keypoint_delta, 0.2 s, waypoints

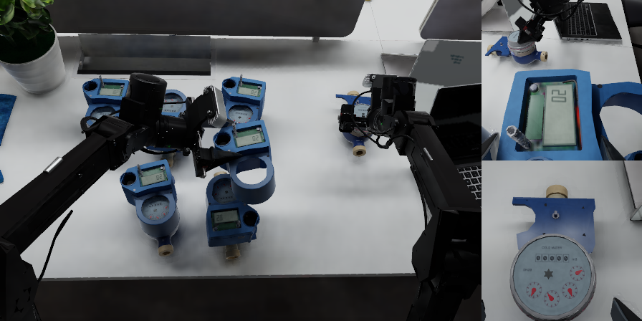R 328 763 554, 3 78 62, 100 1 -6, 87. L 10 643 413, 91 39 16, 18 -1 -98, 69. Camera 871, 4 87 50, 100 -4 0

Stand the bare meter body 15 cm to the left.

R501529516495499501504499501 L500500500496500521504499480
